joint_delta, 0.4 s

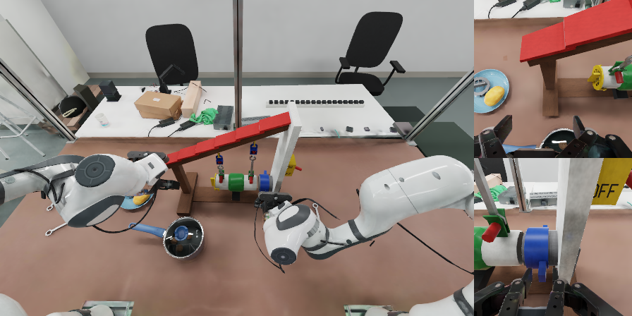R joints -16 34 71 -135 -112 110 132, 464 -140 164, 83 -4 -56, -5 -100 0, 30. L joints -30 -24 -3 -148 19 143 -45, 428 283 314, 43 -1 -90, -4 -100 0, 86. Camera 69 1 930, 63 0 -78, 0 -100 0

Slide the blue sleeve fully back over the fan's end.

R496497500498500518496501 L500500500500500500500499
